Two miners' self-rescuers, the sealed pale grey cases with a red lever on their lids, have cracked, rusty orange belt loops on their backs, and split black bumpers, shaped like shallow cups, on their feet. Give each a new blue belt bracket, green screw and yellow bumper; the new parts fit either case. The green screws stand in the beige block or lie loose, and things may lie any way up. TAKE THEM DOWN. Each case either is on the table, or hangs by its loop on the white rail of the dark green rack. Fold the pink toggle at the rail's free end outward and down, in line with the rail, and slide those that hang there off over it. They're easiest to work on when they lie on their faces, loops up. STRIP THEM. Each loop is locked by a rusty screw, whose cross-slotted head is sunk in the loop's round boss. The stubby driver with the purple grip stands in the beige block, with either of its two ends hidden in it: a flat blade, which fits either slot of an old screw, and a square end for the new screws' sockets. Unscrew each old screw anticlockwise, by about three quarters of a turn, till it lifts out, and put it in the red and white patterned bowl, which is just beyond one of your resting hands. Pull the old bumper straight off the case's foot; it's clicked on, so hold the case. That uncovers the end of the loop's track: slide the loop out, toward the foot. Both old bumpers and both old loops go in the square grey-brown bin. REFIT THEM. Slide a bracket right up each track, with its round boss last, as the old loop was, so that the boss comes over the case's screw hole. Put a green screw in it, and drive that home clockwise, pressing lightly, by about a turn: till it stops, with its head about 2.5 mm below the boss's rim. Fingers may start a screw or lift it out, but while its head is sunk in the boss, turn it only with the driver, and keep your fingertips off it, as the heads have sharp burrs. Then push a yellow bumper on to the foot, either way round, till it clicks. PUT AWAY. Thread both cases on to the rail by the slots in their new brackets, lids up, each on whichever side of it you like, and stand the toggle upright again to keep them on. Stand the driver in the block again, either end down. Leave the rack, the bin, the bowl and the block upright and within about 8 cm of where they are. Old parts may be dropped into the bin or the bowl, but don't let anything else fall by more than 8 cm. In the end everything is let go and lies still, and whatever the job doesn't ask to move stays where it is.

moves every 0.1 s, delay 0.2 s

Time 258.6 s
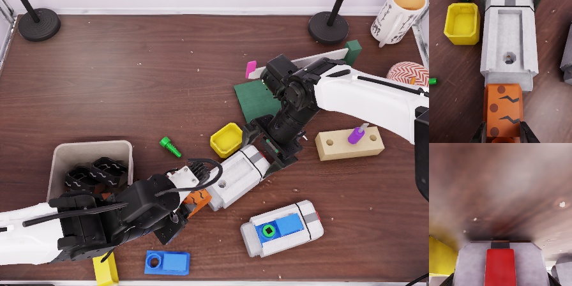C565 R520670319456584467561501421074 L486660295551575541563500422029

L501500493
L501500493
L501500494498502501490
L501500495
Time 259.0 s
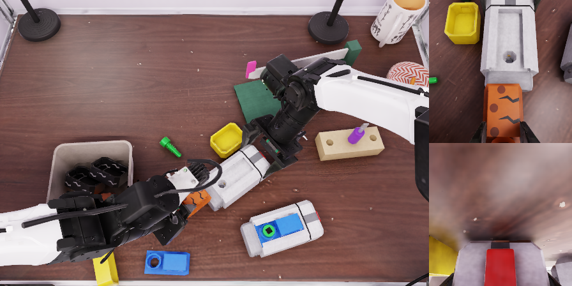C565 R520670319456584467561501421074 L486660295551576542563500422029

L502500497
L503500498
L503499499
L503499499
